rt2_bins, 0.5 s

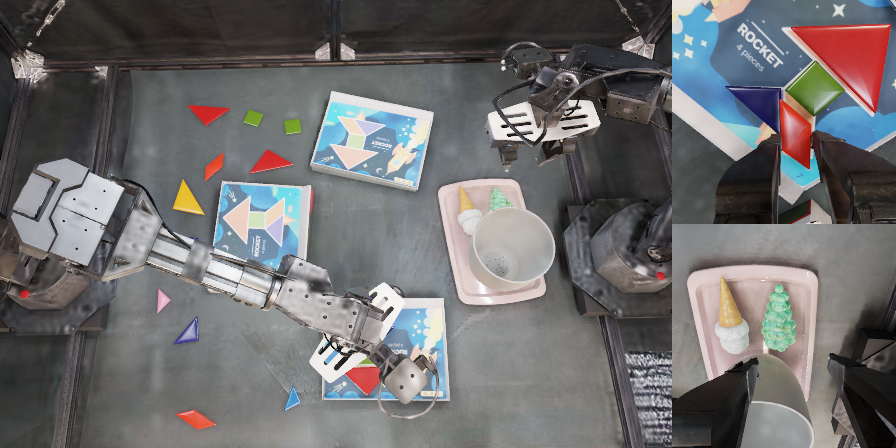R 127 -281 143, -2 -2 -100, 9 -100 2, 45. L -119 -18 50, 9 -10 -99, -70 71 -14, 20. Camera -279 25 918, 37 -1 -93, -3 -100 0

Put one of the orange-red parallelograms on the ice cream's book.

0 128 128 128 128 128 128 68 128 128 127 128 128 128 224
